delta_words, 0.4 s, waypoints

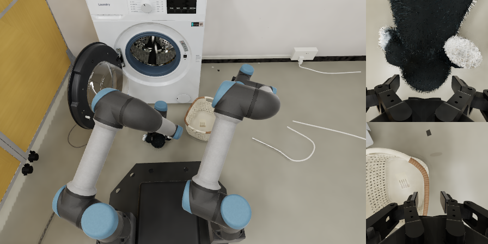R 305 1151 931, -19 98 -5, 93 16 -32, 38. L -159 1293 750, -12 98 -18, 97 16 20, 85. Camera 1388, 0 83 56, 100 0 0

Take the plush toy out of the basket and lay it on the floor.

R right 0 close 1 L left 4 down 23 near 5 tipaway 0 open 1
